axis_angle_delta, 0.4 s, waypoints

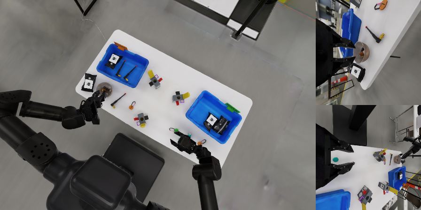R 323 -179 105, 1 63 -78, 100 -1 1, 43. L 325 392 92, 57 34 -75, -52 86 -1, 33. Camera 292 -82 1152, 15 9 -98, 52 -85 0

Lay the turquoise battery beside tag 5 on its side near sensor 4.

right position: 1.0 -6.8 -2.7; rotation: -0.55 -0.01 0.84 7.9; gripper: 4.4
left position: 0.0 0.0 0.0
